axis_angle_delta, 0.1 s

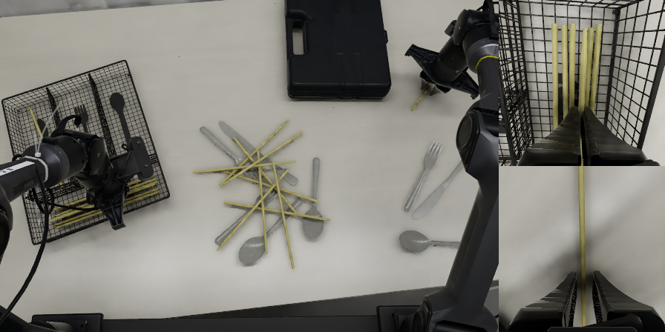R 504 -420 13, 9 -4 -99, -65 -76 -3, 15. L 264 230 26, 0 0 -100, -94 -34 0, 4. Camera -2 0 849, 37 -3 -93, -3 -100 2

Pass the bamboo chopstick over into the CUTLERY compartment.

right position: 0.0 0.2 -1.0; rotation: 0.07 0.43 0.90 0.2
left position: 0.1 -0.1 -0.4; rotation: -0.27 -0.96 -0.05 0.5; gripper: 0.0
